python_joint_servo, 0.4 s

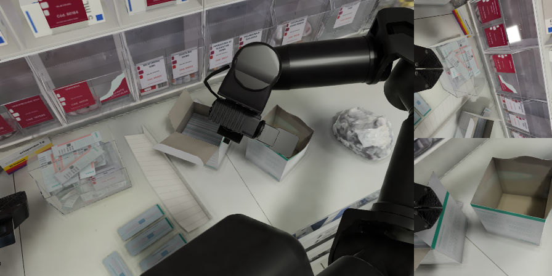R joints 51 -126 -60 -117 28 -61 81, 437 -297 179, 47 -37 -80, -39 73 -56, 0. L joints 40 92 83 -139 147 53 44, 380 175 336, 68 -41 -61, -51 -86 0, 0. Camera 41 37 796, 51 -33 -79, -52 -85 1
right.servo_j([0.883, -2.205, -1.049, -2.034, 0.496, -1.060, 1.412])
right.gripper.move(0.000)
left.servo_j([0.697, 1.613, 1.445, -2.419, 2.569, 0.926, 0.763])
left.gripper.move(0.000)

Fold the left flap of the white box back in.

right.servo_j([0.924, -2.283, -1.067, -1.952, 0.527, -1.049, 1.370])
